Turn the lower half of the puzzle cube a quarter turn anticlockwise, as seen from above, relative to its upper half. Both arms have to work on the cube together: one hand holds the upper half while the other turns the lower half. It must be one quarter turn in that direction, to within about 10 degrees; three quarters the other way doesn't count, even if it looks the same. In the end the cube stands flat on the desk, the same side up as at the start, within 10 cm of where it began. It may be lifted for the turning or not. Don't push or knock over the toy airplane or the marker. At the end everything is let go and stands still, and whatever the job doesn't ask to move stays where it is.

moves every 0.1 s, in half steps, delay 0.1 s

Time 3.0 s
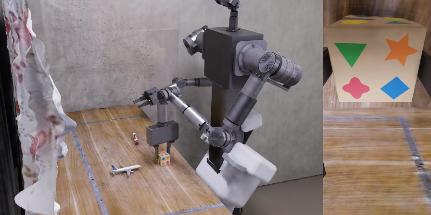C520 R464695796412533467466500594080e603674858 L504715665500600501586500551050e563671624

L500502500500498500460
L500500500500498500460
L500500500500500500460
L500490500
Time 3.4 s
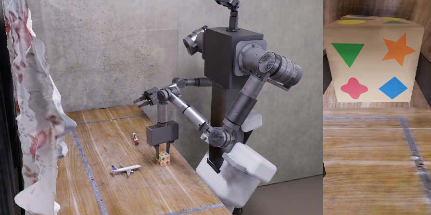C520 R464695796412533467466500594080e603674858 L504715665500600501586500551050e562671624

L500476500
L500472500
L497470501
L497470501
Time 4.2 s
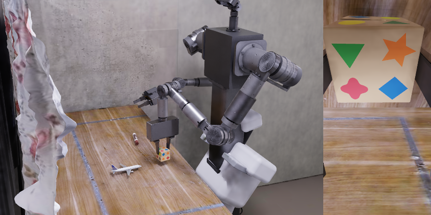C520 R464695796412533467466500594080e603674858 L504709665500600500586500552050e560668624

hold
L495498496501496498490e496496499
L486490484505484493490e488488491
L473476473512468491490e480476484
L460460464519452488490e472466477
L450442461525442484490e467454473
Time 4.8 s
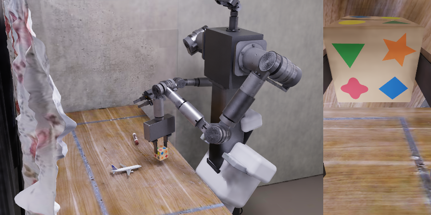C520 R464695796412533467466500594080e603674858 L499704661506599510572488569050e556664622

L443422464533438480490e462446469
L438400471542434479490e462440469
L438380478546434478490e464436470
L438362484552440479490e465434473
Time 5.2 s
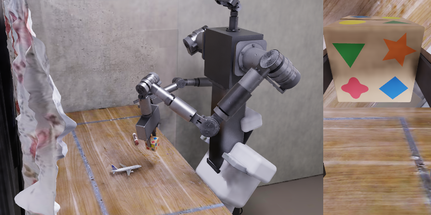C520 R464695796412533467466500594080e603674858 L488685656510590543528456585049e549653616

L439346491557446478490e468434476
L447340494557456478490e471436479
L458346493553466483490e476442483
L467362490545474487490e483452488
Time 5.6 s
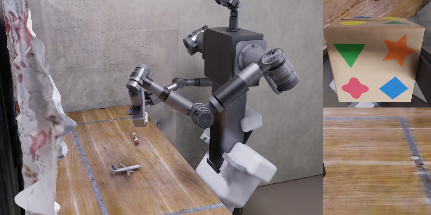C520 R464695796412533467466500594080e603674858 L478653655503563578491423563049e544641612

L478394490536484490490e486462491
L488434493521492495490e491476495
L494474498507496498490e497490497
L500494500
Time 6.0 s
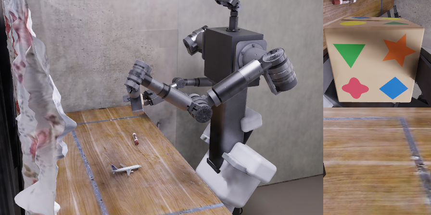C520 R464695796412533467466500594080e603674858 L475638654499549587482414548049e542636610

hold
hold
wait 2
R493498495499500502500e495504496
R478494479499498508500e483516488
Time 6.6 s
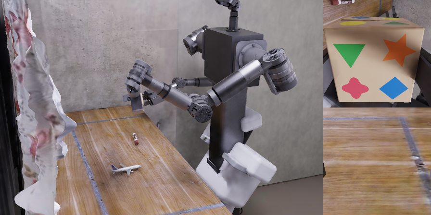C520 R464695796411533467466500594080e601675857 L475638654499549587482414548049e542636610

R459486455500498517500e465532474
R442476430501496526500e446544461
R430462398502490537500e427554450
R426446369501486543500e409558440
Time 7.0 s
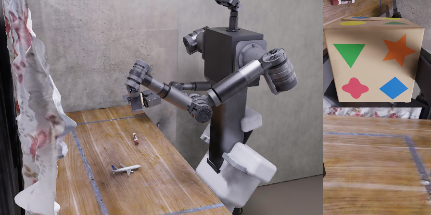C520 R453690782408516464463492593080e591682850 L475638654499549587482414548049e542636610

R432426341504482548500e392556429
R445406312505478557500e379550422
R465390290507472562500e367540416
R494378275510468567500e359526413
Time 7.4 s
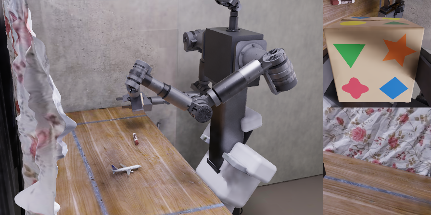C520 R442673745415482450456471585080e569691835 L475638654499549587482414548049e542636610

R526370269512464572500e357512412
R556382274514462573500e357496414
R580398291516462574500e362484418
R595422313515462571500e372472424
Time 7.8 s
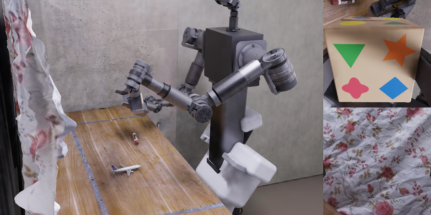C520 R454650699451452427460439568080e541692819 L475638654499549587482414548049e542636610

R599446342517464566500e386464433
R592470374518468557500e401462443
R576488406515472548500e421464454
R554498434510480536500e442470466
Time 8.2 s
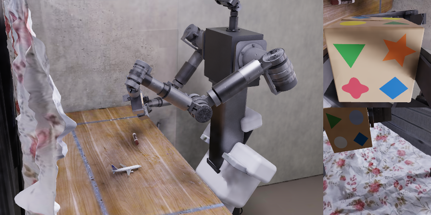C520 R474644672493449414477417551080e522686808 L475638654499549587482414548049e542636610

R530500464508490520500e467480480
R511498487504496508500e488492493
hold
hold
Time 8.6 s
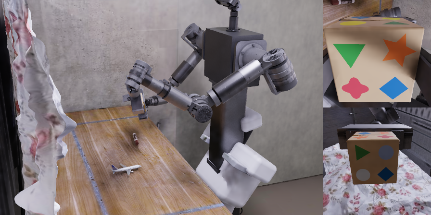C520 R477644667501452412482414547080e516682803 L475638654499549587482414548049e542636610

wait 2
R493492478e493492478
R483478441500504506500e486476440
R486470433499504508500e484472433
R497478463e490484462
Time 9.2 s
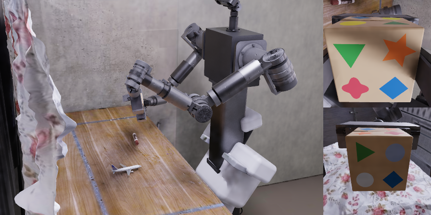C520 R475641658501452412485413547080e515681798 L475638654499549587482414548049e542636610

R502492490
hold
hold
hold
R500500500500500500460
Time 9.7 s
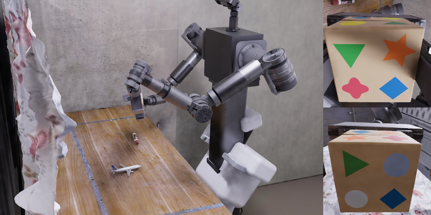C520 R475640657502452413486413548080e514679794 L475638654499549587482414548049e542636610

R500500500500500500460
R500500500500500500460
R500500500500500500460
R500500500500500500460
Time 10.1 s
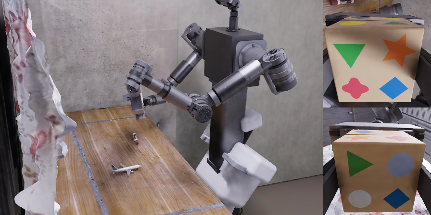C520 R475640657502452412486413548050e514679794 L475638654499548587482414548049e542636610

R500500500500500500460
R500500500499488478490
R500500500500478460490
R500502500502464437490
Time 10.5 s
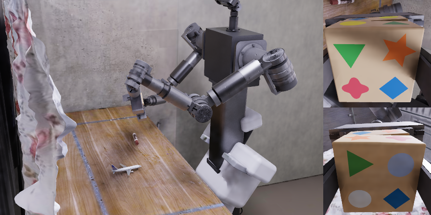C520 R476640657501451413468417546050e512678795 L475638654499549587482414548049e542636610

R500502500501452415490
R498502499502450411490
R500502500502450413490
R500500500502452413490
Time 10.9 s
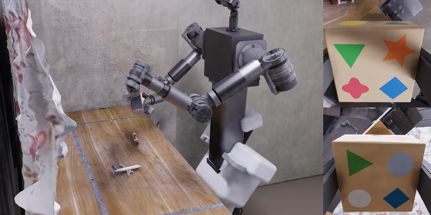C520 R475640657501451413410461521049e507676798 L475638654499549587482414548049e542636610

R501502498502450411490
R502504501501462432490
R502502501500472453490
R500500500500486477532
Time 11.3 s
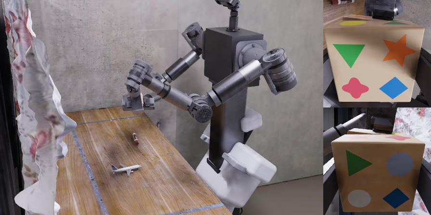C520 R475640657501451413402515491053e503674799 L475638654500549587482414548050e542636610

R501500498501498496532
R500500500502500501523
hold
hold
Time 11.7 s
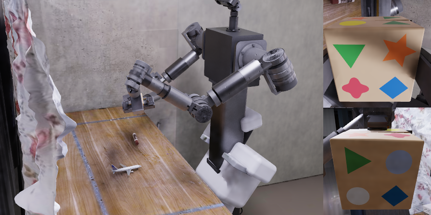C520 R475640657501452412402515491081e502674802 L475638654500549587482414548050e542636610

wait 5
R496510535498500499500e507512528
R490528611e523536595
R488546668e537546650
R493544644e537534633
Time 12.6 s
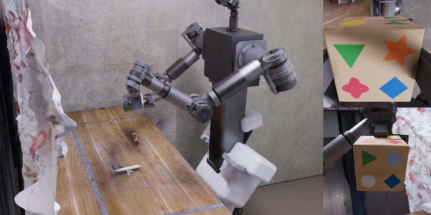C520 R474644676502451413402515490081e505678812 L475638654500549587482414548050e542636610

R496526569e521514565
R498510518
hold
hold
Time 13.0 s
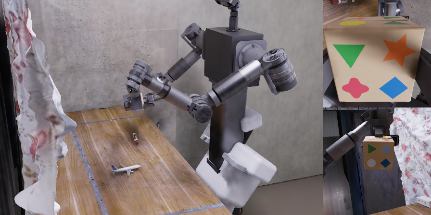C520 R474648685501451413402515491081e508681824 L475638654500549587482414548050e542636610

hold
L502514501496502501490e500500500
L508548503483508505490e503512503
L515590505469514510490e510528508
L525626507459522515490e514544514
L538650505449532518490e520556520
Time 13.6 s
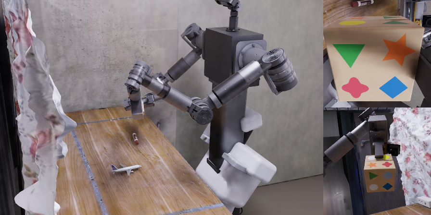C520 R474648685501451413402515491081e508681824 L477655654502566575494425566049e544641612

L551658506444542520490e525564524
L559654508443552522490e530568528
L561644514447560523490e535570532
L563626521451564523490e538568535
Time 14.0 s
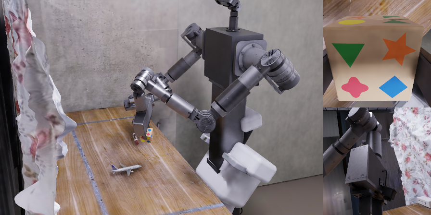C520 R474648685501451413402515491081e508681824 L488686654509592539534461585049e550653617

L562604529456566520490e540564538
L557582537463564519490e540558538
L553560542472558518490e538552535
L546542542480550514490e536544530
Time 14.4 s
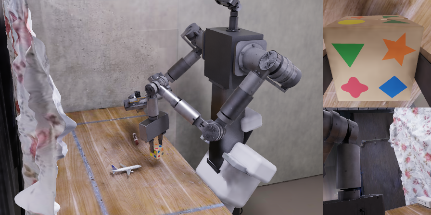C520 R474648685501451413402515491081e508681824 L499704660504600507575492566049e557665624

L536530536486538510490e528532523
L521516525494522506490e516518514
L509506510497508503490e507508505
L503502503
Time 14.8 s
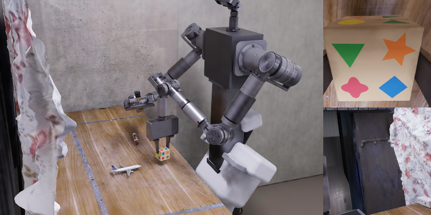C520 R474648685501451413402515491081e508681824 L503707665500600500586500552049e561670627

hold
hold
hold
L500512500
L498524499
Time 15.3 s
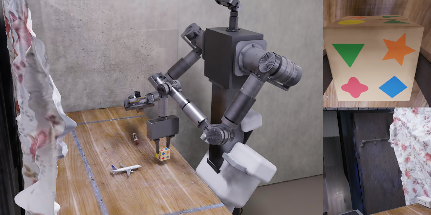C520 R474648685501451413402515491081e508681824 L504708666499600500586501551049e561670627

L500528500503500499490
L502530501
L503520499
L503512499e500498489
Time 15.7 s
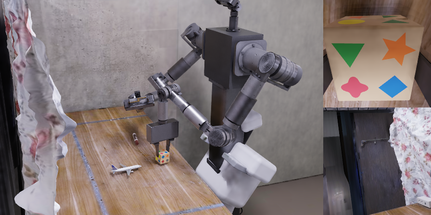C520 R474648685501451413402515491081e508681824 L504713666500600501586500551049e563672626

L500510500e498496489
L499506497
L501504498
L500502500500500500532
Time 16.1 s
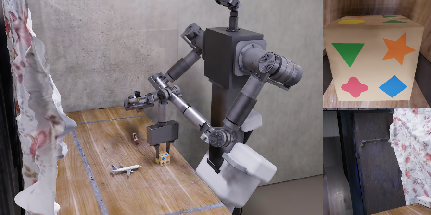C520 R474648685501451413402515491081e508681824 L503715665499600501586500551049e563672625

L500500500500500500532
L500500500500500500523
hold
hold
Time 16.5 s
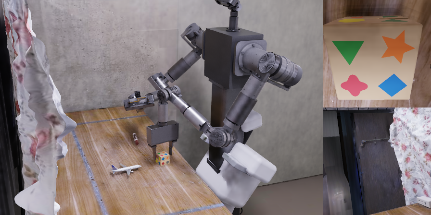C520 R474648685501451413402515491081e508681824 L503715665499600501586500551081e563671625

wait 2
L500488500
L500476500
L497470501
L497470501
L497470501
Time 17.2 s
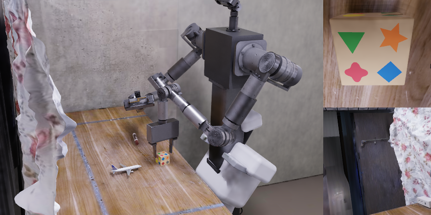C520 R474648685501451413402515491081e508681824 L504710665500600500586500551081e561670625

L498470499
L498470499
L497470501
L497482501e486484486
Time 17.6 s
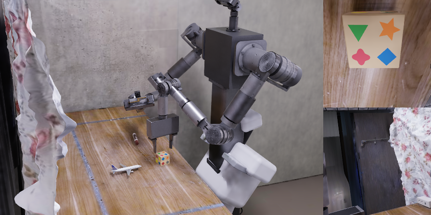C520 R474648685501451413402515491081e508681824 L504704665500600501586499552081e559668625

L497494501e490488486
L499498496
hold
hold
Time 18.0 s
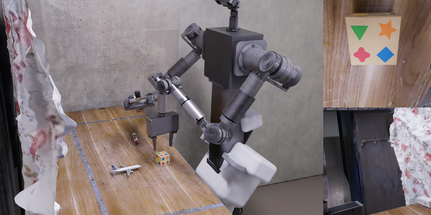C520 R474648685501451413402515491081e508681824 L504703665500600501586500552081e558667625

hold
hold
hold
hold
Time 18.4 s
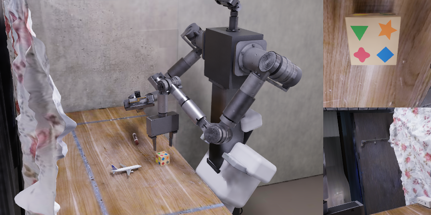C520 R474648685501451413402515491081e508681824 L504703665500600501586500552081e558667625

hold
hold
hold
hold
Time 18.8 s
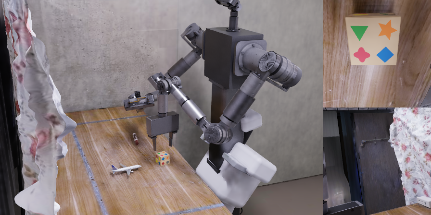C520 R474648685501451413402515491081e508681824 L504703665500600501586500552081e558667625

hold
hold
hold
hold
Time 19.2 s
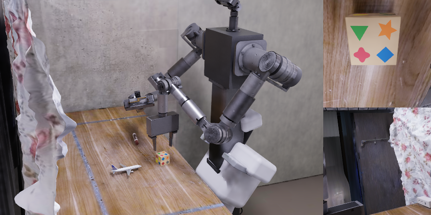C520 R474648685501451413402515491081e508681824 L504703665500600501586500552081e558667625

done
